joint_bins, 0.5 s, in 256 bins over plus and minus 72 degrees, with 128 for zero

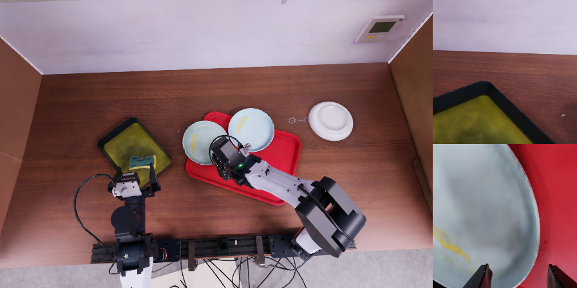R joints 41 97 52 -14 2 105, 298 11 68, 40 32 -86, -78 -37 -50, 31. L joints 5 1 0 -5 0 0, 245 272 183, 99 10 -10, 10 -100 -1, 96. Camera 29 26 908, 37 -1 -93, -4 -100 0

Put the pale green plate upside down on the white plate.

128 136 122 144 129 128 73 128 128 128 128 128 128 255
